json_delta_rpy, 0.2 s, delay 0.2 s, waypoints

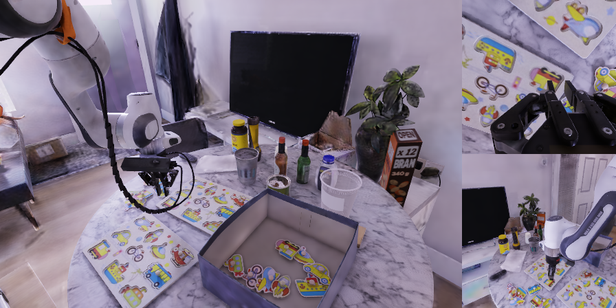R 534 248 69, 0 0 -100, -52 85 0, 23. Camera 147 -421 599, 66 58 -48, 64 -77 -6

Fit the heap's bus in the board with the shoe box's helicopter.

{"arm": {"position": {"x": 44.7, "y": 63.6, "z": -3.2}, "rotation": {"roll": -1.5, "pitch": 1.3, "yaw": 8.3}}}
